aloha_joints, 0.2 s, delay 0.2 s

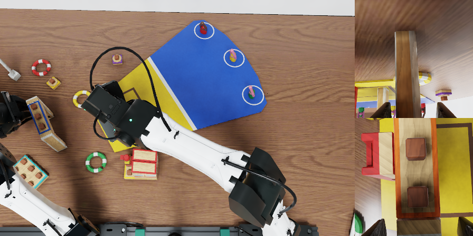R joints 59 120 108 -50 12 25, 298 169 147, 42 25 -87, 51 -86 0, 49. L joints 44 125 92 -67 42 -69, 345 435 66, 38 -57 -73, 87 49 7, 29. Camera 15 40 893, 36 -3 -93, 0 -100 3
[0.764, 2.188, 1.608, -1.170, 0.732, -1.205, 0.29, 1.035, 2.102, 1.876, -0.878, 0.212, 0.434, 0.49]

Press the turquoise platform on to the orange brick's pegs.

[0.829, 2.125, 1.703, -1.353, 0.683, -1.067, 0.31, 1.035, 2.102, 1.876, -0.878, 0.212, 0.434, 0.49]
